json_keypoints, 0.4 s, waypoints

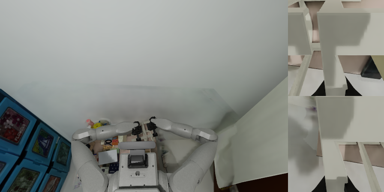R 514 -96 211, 17 4 -98, -25 97 0, 16. L 472 53 204, 16 5 -99, -23 97 2, 15. Camera -54 -46 1386, 65 2 -76, 0 -100 -3
{"right": {"points": [493.3, -101.7, 328.8, 518.1, -113.8, 210.7, 509.1, -79.0, 210.7]}, "left": {"points": [452.4, 46.8, 322.2, 467.5, 70.6, 204.2, 475.8, 36.1, 203.6]}}

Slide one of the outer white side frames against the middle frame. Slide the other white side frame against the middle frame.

{"right": {"points": [493.2, -101.4, 328.8, 516.1, -105.7, 210.6, 511.1, -86.4, 210.6]}, "left": {"points": [452.6, 45.5, 322.3, 469.7, 60.9, 204.1, 474.4, 41.5, 203.9]}}
